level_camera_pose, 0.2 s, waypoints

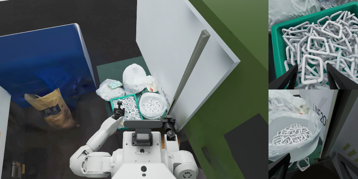R 291 1345 555, -1 38 92, 100 1 1, 89. L -129 1438 672, 1 72 70, 100 5 -6, 55. Camera 1509, 1 85 53, 100 -1 0
R573836389499538592600501501089 L468859418501572570600505494055

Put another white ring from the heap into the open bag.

L467861418500572570600505494025
